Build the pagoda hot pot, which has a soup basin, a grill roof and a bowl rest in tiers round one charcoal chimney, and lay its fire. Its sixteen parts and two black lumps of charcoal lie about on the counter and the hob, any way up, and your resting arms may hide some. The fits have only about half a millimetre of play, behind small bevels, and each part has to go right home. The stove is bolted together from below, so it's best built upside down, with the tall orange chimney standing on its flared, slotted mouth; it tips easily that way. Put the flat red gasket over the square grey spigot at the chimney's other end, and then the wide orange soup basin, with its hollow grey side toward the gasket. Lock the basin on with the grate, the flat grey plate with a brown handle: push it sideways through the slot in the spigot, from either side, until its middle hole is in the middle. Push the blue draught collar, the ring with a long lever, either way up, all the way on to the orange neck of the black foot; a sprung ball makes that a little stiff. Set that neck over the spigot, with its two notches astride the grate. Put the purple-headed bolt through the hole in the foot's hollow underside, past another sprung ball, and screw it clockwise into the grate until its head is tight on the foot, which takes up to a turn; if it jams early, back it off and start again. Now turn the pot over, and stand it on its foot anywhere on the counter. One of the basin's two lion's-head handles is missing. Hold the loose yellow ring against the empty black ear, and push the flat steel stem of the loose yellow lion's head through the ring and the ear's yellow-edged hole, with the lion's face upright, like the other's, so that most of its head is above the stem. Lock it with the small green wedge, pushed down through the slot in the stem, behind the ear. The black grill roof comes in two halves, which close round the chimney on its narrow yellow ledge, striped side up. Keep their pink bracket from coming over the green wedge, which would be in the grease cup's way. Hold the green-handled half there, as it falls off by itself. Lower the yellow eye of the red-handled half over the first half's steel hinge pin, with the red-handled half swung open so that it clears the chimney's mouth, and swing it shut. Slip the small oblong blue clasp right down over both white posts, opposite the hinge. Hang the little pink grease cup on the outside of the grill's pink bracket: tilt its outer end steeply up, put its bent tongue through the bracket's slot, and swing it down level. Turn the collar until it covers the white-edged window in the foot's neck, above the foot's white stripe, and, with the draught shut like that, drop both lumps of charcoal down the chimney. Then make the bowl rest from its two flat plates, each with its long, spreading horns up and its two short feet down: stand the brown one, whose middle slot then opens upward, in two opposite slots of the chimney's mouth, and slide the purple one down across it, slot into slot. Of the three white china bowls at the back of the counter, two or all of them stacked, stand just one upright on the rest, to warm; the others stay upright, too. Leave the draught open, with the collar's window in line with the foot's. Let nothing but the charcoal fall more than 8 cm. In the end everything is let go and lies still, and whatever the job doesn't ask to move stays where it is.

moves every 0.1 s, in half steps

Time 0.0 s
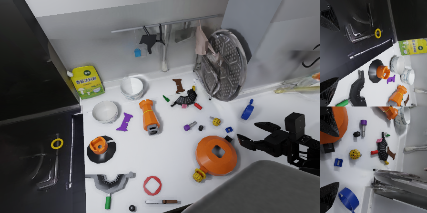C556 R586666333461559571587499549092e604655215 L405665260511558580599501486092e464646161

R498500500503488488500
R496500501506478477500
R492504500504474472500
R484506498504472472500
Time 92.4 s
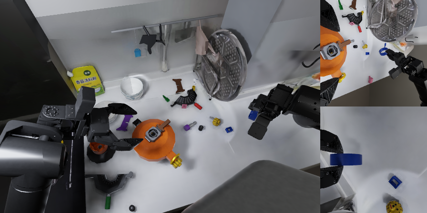C556 R608666353529587541418500557026e650594268 L489630317585549522525500403093e420634231

L511498507
L511498505500500502500
L509498504
L509498504
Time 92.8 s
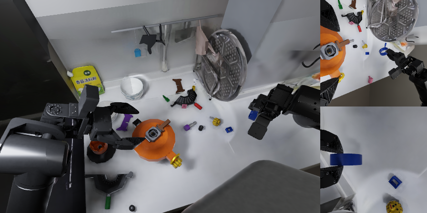C556 R608666353529587541418500557026e650594268 L491630318584549522525499403093e421633232

L509498504
L507498504
L505498503
L503498503
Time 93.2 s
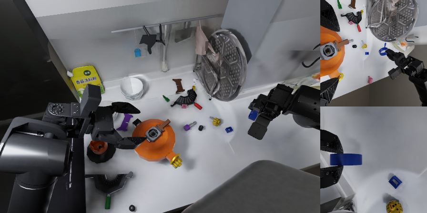C556 R608666353529587541418500557026e650593267 L492630318584549522525500403093e421634233

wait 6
R492464471
R487428443
R476408437
R472410436
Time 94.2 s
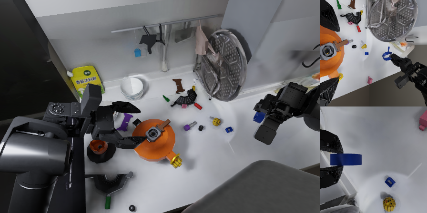C556 R605652342529587540418501557026e653586262 L492630318584549522525500403093e421634233

R466414436496490507490
R464414436490482514490
R462410442490480518490
R458412445489480520490
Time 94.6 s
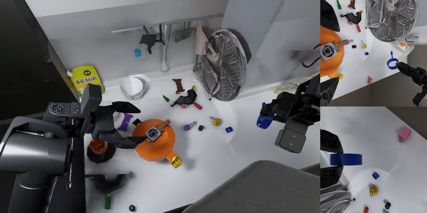C556 R597636328514593534412496547026e656577254 L492630318584549522525500403093e421634233

R453416448489478522490
R448418451489478522490
R445426456490478524490
R442434458492478527490e500488492
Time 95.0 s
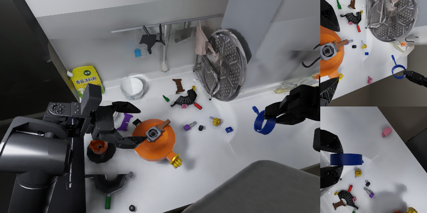C556 R585621316492596525407484532026e656574250 L492630318584549522525500403093e421634233

R441442463492478527490e498492500
R440450467490478526490
R437462473490480526490
R438468477492480527490
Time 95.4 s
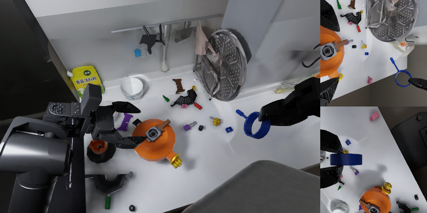C556 R572611309470594515407467519026e656574252 L492630318584549522525500403093e421634233

R460480486494486517490
R459486490494486517490
R440484486492482525490
R429488489491480529490
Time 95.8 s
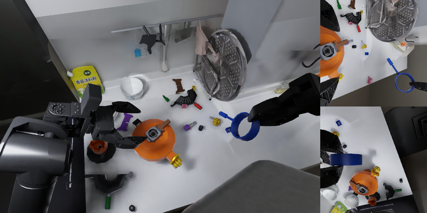C556 R561607307454588507412453509026e655578258 L492630318584549522525500403093e421634233

R428494491493478531490
R427504495493478531490
R430510502493482529490
R458510503494490517490
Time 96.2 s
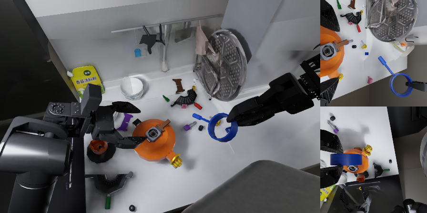C556 R547606306436576496424436500026e652584266 L492630318584549522525500403093e421634233

R460516505496488516490
R442518511496484524490
R453518507494488517490
R456522510496490518490
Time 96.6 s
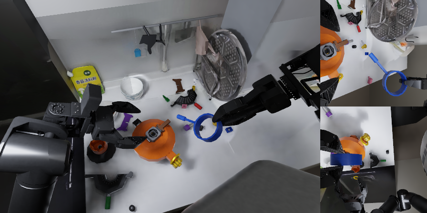C556 R537609308426567489433426494026e647591273 L492630318584549522525500403093e421634233

R443526515498486524490
R452530513497488520490
R453530518498490516490
R445534522500490518490e450568538
